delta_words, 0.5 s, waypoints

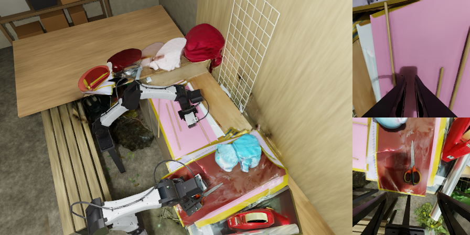R 58 1008 260, 35 91 22, 53 0 -85, 98. L 85 1129 718, 27 95 -16, -92 20 -33, 20. Camera 1195, 0 83 55, 100 0 0

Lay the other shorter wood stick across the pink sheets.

R right 0 open 1 L left 91 up 40 near 43 tipnear 10 cw 8 tipleft 1 open 1
